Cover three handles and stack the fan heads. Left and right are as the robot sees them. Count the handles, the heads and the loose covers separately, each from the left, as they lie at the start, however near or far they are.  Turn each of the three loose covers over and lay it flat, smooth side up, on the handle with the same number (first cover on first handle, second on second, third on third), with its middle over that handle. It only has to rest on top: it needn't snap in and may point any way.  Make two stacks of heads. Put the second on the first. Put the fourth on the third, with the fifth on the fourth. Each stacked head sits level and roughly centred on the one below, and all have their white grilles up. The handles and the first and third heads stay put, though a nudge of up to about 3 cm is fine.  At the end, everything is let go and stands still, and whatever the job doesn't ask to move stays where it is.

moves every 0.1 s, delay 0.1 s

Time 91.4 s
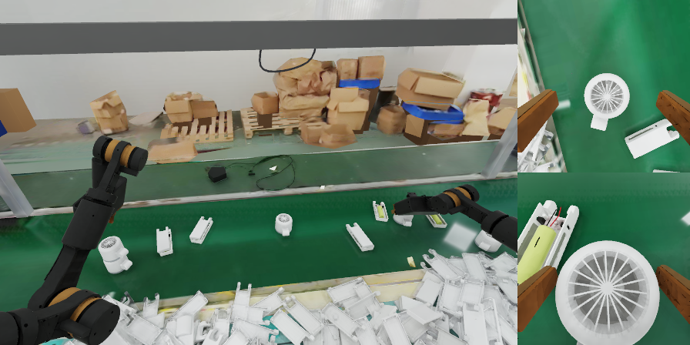C532 R631657426497577563600501503072e642602303 L387629374464593504512501599073e407614314 E500532

R500500500500500500477
R500500500500500500477
R500500500500500500486
R500500500500500500491
R500500500500500500491
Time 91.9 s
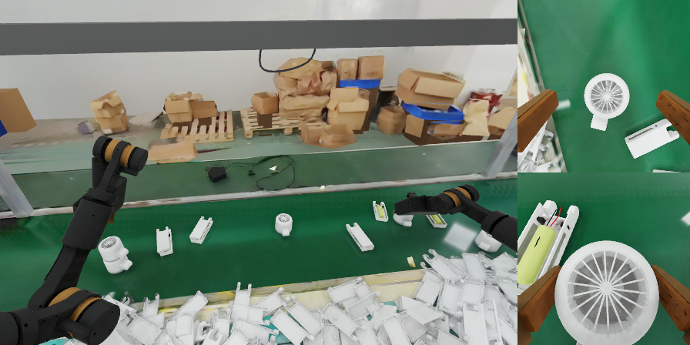C532 R631657426497577563600501503059e642602303 L387629374464593504512501599073e407614314 E500532

R500500500500500500491
R500493500 L502499501501504500500
R500487500 L505499502501507500500
R500473500 L509500504500514501500
R498460500 L512499506500521501500
R485462497501499500490 L516498507501527501500
R472468494501498500490 L518498509502531501500
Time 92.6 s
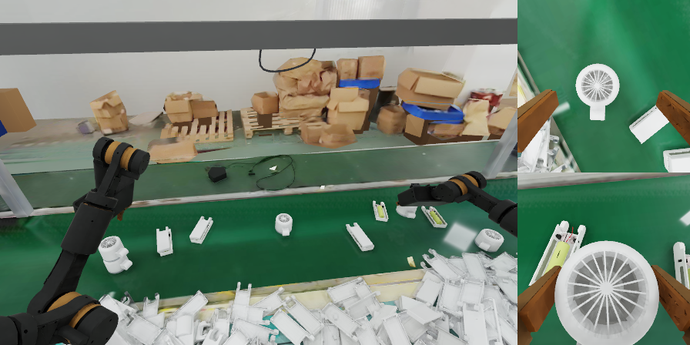C532 R629643425497577563600501503059e644598304 L393628377466593517545499590073e405617312 E500532

R456479491501495499490 L519499509501532501500
R442488488501494499490 L519499508501532501500
R437496486500494500490 L519498508502532501500
R436500486500493500490e477516506 L519498509501532501500
R436501486500493500490e472519506 L519498509501532501500
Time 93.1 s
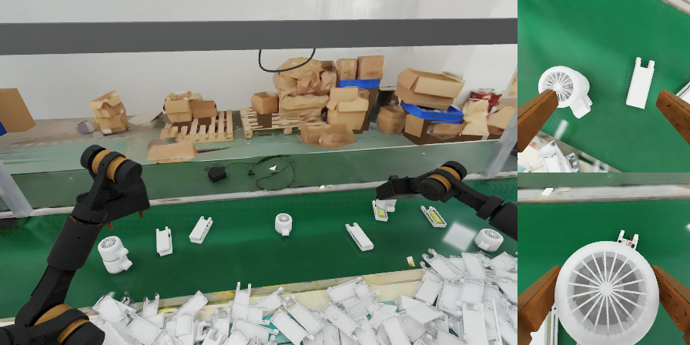C532 R600636420492577564599500513059e640599307 L404627382483592536589499545073e399620310 E500532

R433502486500494501490 L519498509501532501500
R435501486500494500490 L518498508501531501500
R435501486500493500490 L518497508501531501500
R435501486500494500490e461516506 L514498507501525500500
R436501485500494500490e456518504 L510498505501519500500
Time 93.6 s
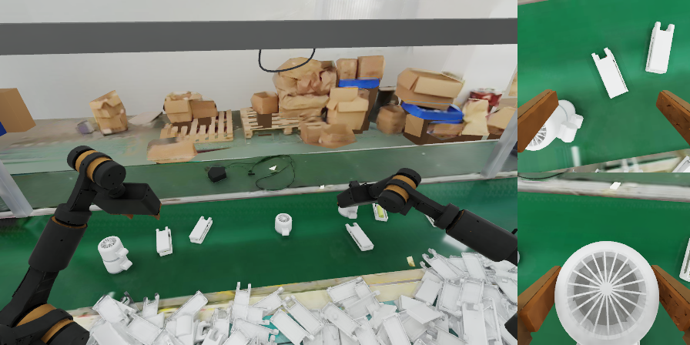C532 R565637412485577562597499524059e625605311 L415626386506591542599500487073e392620310 E500532

R445502487500494501490 L507499503501513501500
R455501490500495500490 L504499502500507500500
R471500493 L502499501500503500500
R483500496e483508498
R492500499e488509497
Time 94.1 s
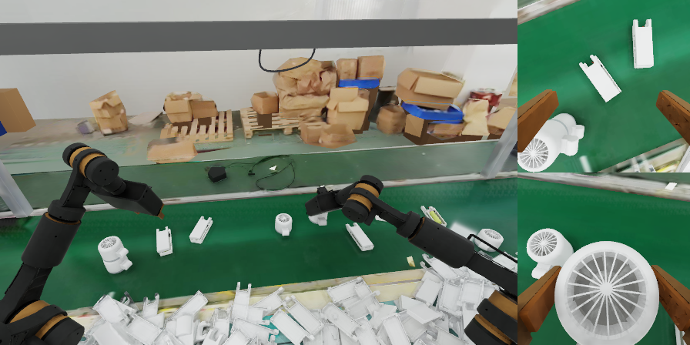C532 R545637408480577561595500531059e611609312 L418625387511590541596500474073e390619311 E500532

R496500499
hold
hold
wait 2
R494500502
R487500504
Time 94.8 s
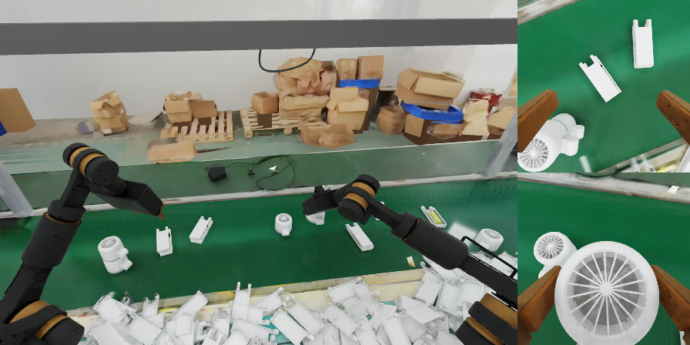C532 R543638408480577561595500531059e605610312 L418625387511590541596500474073e390618311 E500532

R471500509500499501490
R458500513
R458503512500500501490e453494502
R458505511e452495499
R469510506499500501490
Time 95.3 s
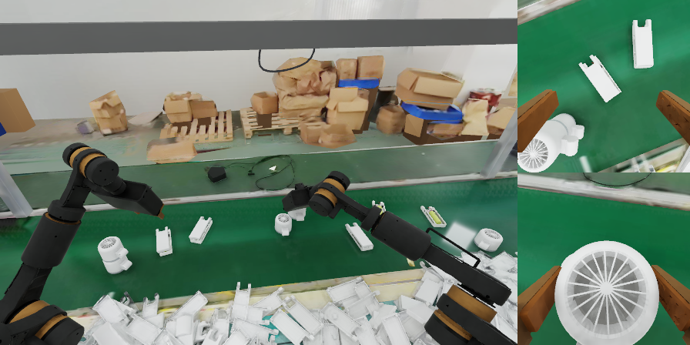C532 R524639414479577561595502531059e591607314 L418625387511590541596500474073e390618311 E500532

R482514503
R493512502
R499509500
R500507499
R500505499e494506495
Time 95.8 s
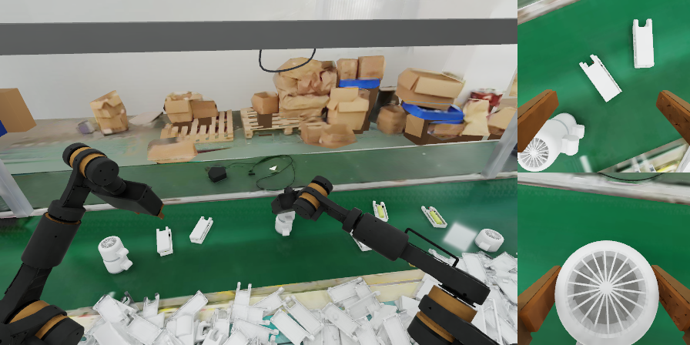C532 R520644415479577560595501531059e583606314 L418625387511590541596500474073e390618311 E500532

R500503500e493506496
R498503499
hold
hold
hold
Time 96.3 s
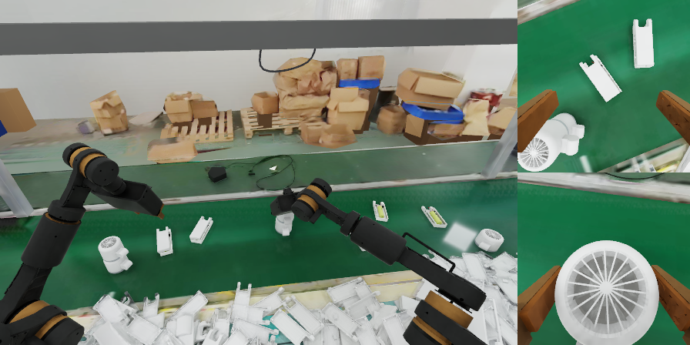C532 R519645415479577561595501531059e582608312 L418625387511590541596500474073e390618311 E500532

hold
R500500500500500500514
R500500500500500500514
R500500500500500500509
hold
hold
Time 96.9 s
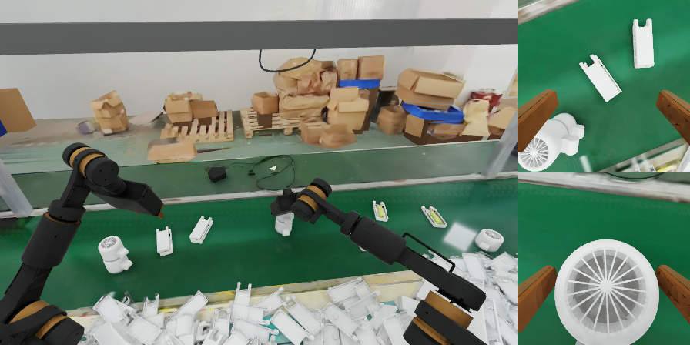C532 R519645415479577561595501531072e582608313 L418625387511590541596500474073e390618311 E500532

hold
R500493500
R500486500
R501475501
R504466501500501500500
R520470498500503500500
R535476495500504500500
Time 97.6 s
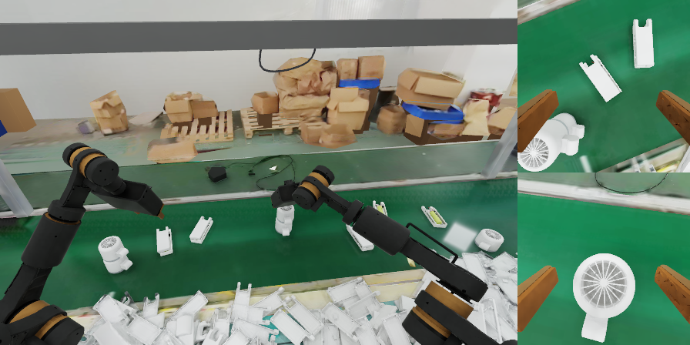C532 R521634414480577560595501530072e584605314 L417625387511590541596500474073e390618311 E500532

R551488493500506500500e527518494
R561496493501508501500e531525489
R563502491500509501500
R565504491500508500500
R565504491500508500500
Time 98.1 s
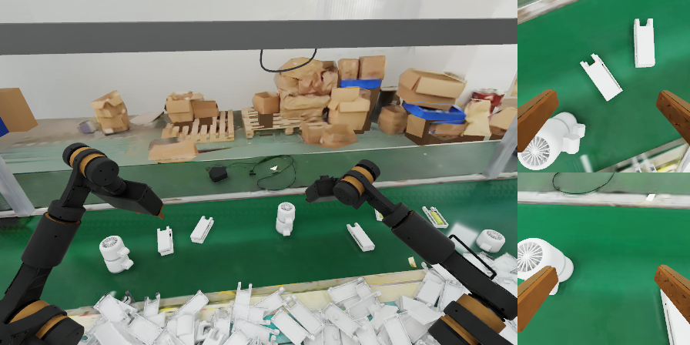C532 R550629410488577563598502517072e600613311 L418625387511590541596500474073e390618311 E500532

R565504491500508500500
R565504491500508500500
R567504491500509500500e531512483
R565504491500509500500e529510483
R564505491500508500500
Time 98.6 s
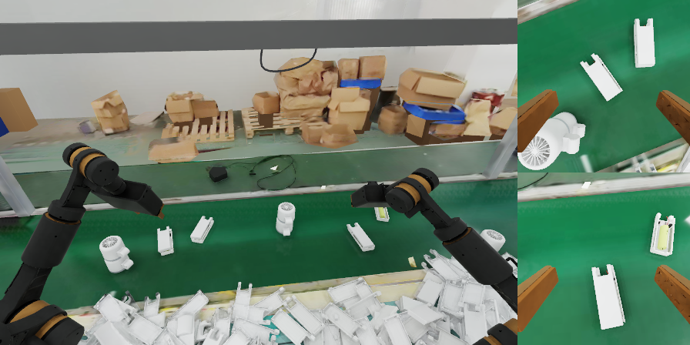C532 R586631405498577564600502501072e619620303 L418625387511590541596500474073e390618311 E500532

R565505491500508499500
R565504490500508499500
R565504490500508500500
R567504490500509500500
R566504490499508500500
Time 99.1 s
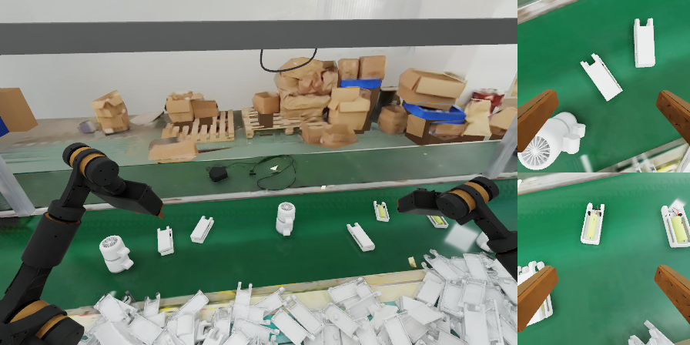C532 R625634399510577563599501484072e637622292 L418625387511590541596500474073e390618311 E500532

R566503490499508500500
R565503491500509500500
R565504490500509500500e531490481
R566504490500508499500e532488481
R568503490500508499500
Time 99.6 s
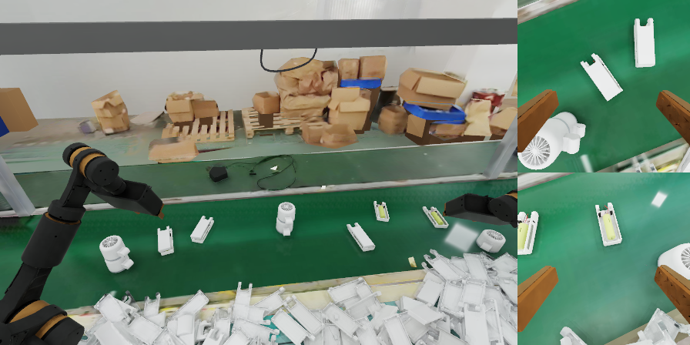C532 R660636394519577561595501469072e650619283 L418625387511590541596500474073e390618311 E500532

R562506490500508500500
R557509490500508500500
R540513493499505500500
R523515496499503500500e512494490
R510515498e510495490
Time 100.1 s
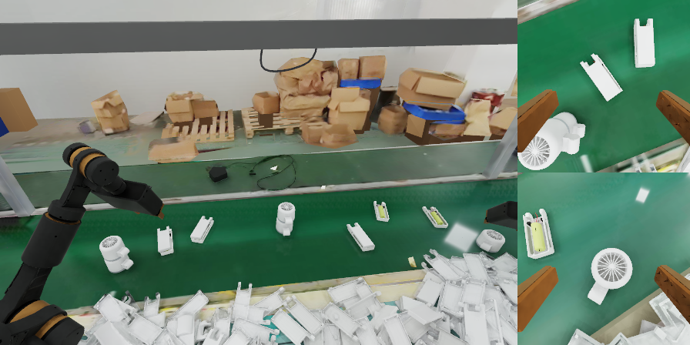C532 R684641390525577559591502459072e658616277 L418625387511590541596500474073e390619311 E500532

R504513498
R501507499
R500502499
hold
hold
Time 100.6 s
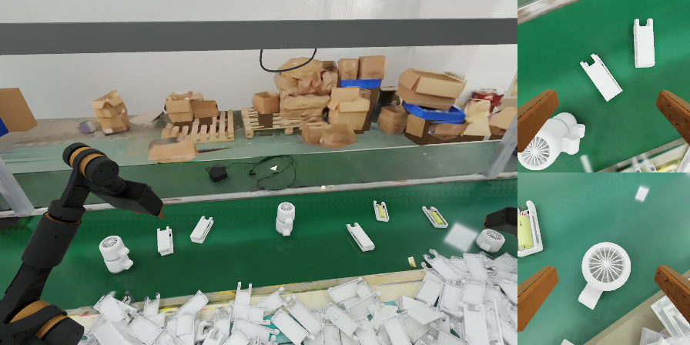C532 R685645390525577558591501459072e660615275 L418625387511590541596500474073e390619311 E500532

R503503505
R505506509501500499500
R506513510
R505519510
R503518506e502497500
R501515501e505496496
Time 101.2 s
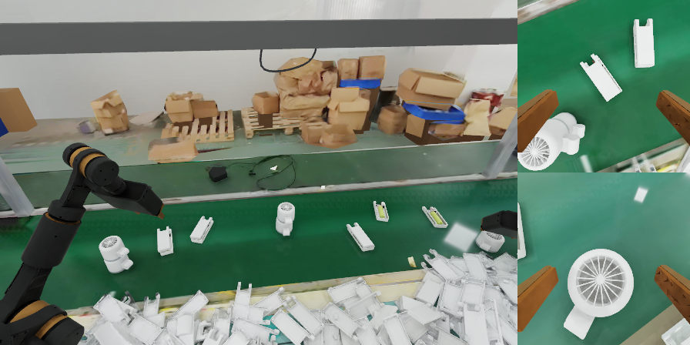C532 R687653394526577558591501459072e658616277 L418625387511590541596500474073e390619311 E500532

R502511499
R500508500
R500505500
R500504499
R500503499e505495497
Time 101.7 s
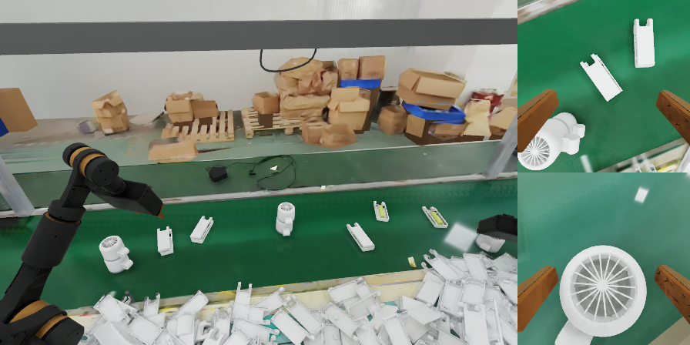C532 R688655394526577559591501459072e659615276 L418625387511590541596500474073e390619311 E500532

R500502500e506494497
hold
hold
hold
hold
R500500500500500500477
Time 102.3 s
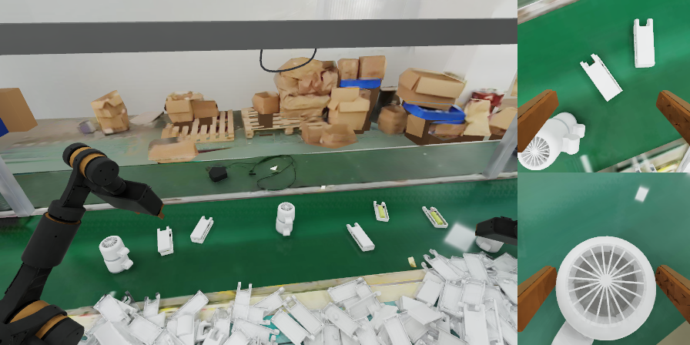C532 R687657394526577558591500459072e660614276 L418625387511590541596500474073e390619311 E500532

R500500500500500500477
R500500500500500500486
R500500500500500500490
R500500500500500500490
R500500500500500500490
R500493500
R500487500
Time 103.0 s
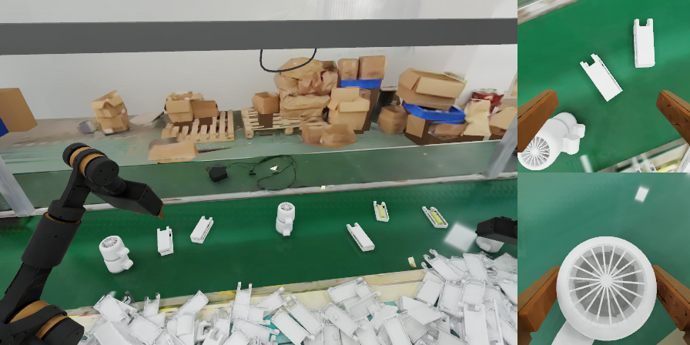C532 R688657394526577558591500459059e661613276 L418625387511590541596500474073e390619311 E500532

R499472500
R499460500
R486461502501498499490
R472465503501496499490
R455475503500494500490e499494507
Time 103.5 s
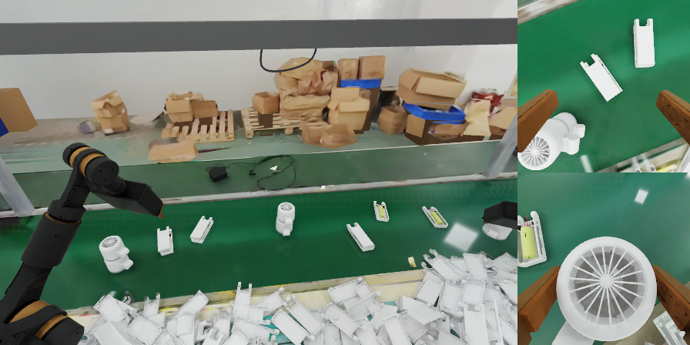C532 R682639394526577559592499461059e662610279 L418625387511590541596500474073e390618311 E500532

R443482504500492500490e495499509
R438489504500491500490
R436494505500491500490
R436495505500491500490
R436495504500492500490
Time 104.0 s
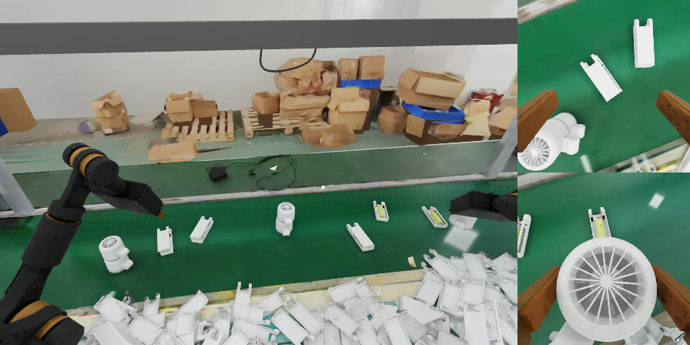C532 R649633397516577562597500476059e656611285 L418625387511590541596500474073e390618311 E500532

R436495504500492500490
R436494504501491501490
R435494504501491501490e470509519
R434495504500491500490e465509521
R434495505500491500490
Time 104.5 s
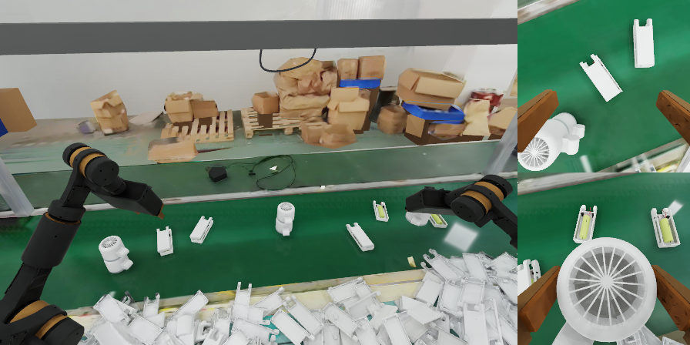C532 R618631399507577563599500490059e645614293 L418625387511590541596500474073e390618311 E500532

R434494504500491500490
R435494504500491500490
R435494504500492500490
R436495503500492500490e458502517
R436495503500491500490e455502515
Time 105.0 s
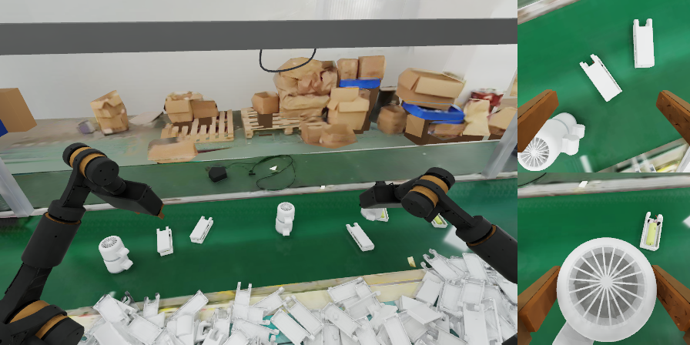C532 R579627401495577564600499508059e625613305 L418625387511590541596500474073e390618311 E500532

R435495503500491501490
R436494504500492501490
R448496503500493500490
R458496502500494500490e467498505
R472497501500496500490e473501502
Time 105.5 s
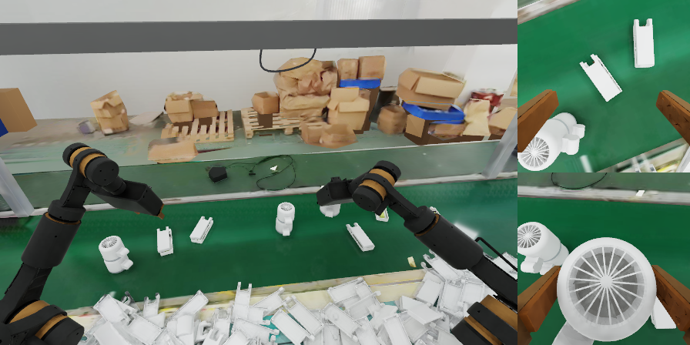C532 R550625404486577562598500522059e607612311 L418625387511590541596500474073e390618311 E500532

R481499500
R492499500
hold
hold
hold
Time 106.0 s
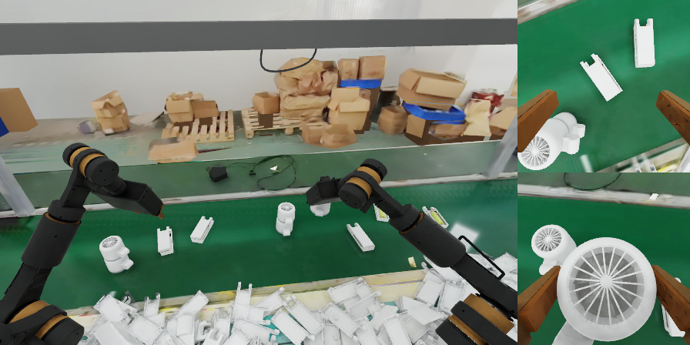C532 R545625403485577562597500523059e599611312 L418625387511590541596500474073e390618311 E500532

R493500503
R487500506
R472499512
R460498518
R457499518e455484504
R459503517e454484501
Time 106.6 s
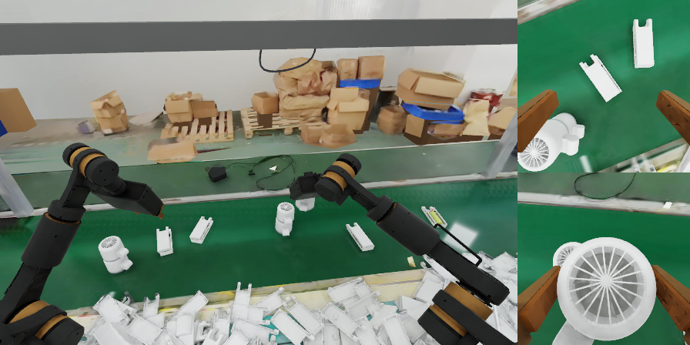C532 R530625411486577562597500523059e589605315 L418625387511590541596500474073e390618311 E500532

R469508510
R482510506
R491510503
R498510500
R500508500e494507495
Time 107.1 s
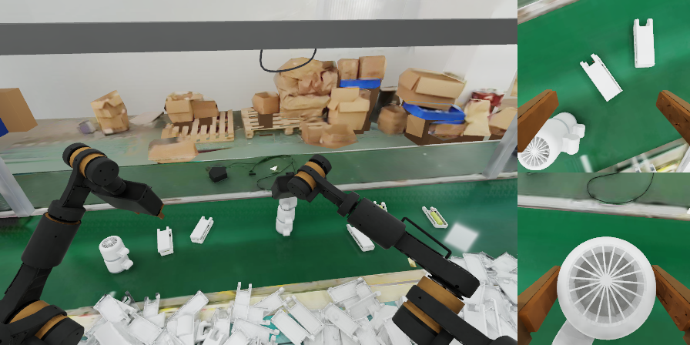C532 R521629415486577562597500523059e578602315 L418625387511590541596500474073e390618311 E500532

R500505500e493506495
R499504499
R499503500
hold
hold
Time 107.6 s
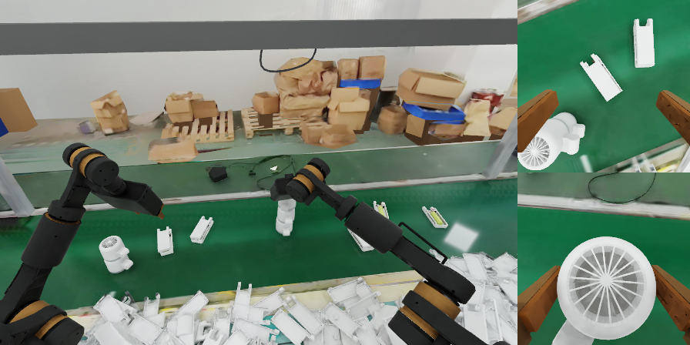C532 R520630415485577562597500523059e576604314 L418625387511590541596500474073e390618311 E500532

hold
hold
R500500500500500500514
R500500500500500500513
R500500500500500500509
hold
